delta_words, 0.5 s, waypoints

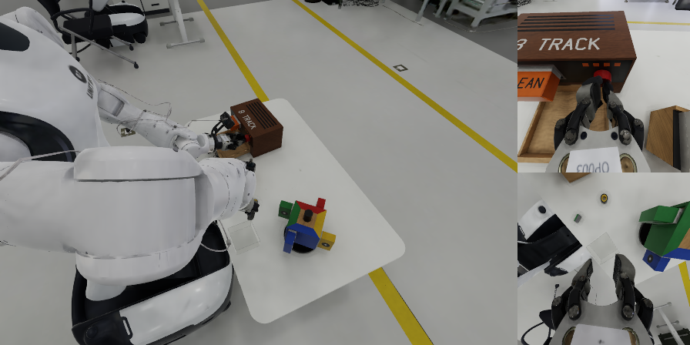R -46 678 390, 7 95 30, 98 0 -21, 38. L -71 777 797, 84 31 45, 47 0 -88, 0. Camera 865, 0 78 62, 100 0 0

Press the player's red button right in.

R down 1 away 1 cw 1 close 1 L right 6 up 2 away 4 tipaway 0
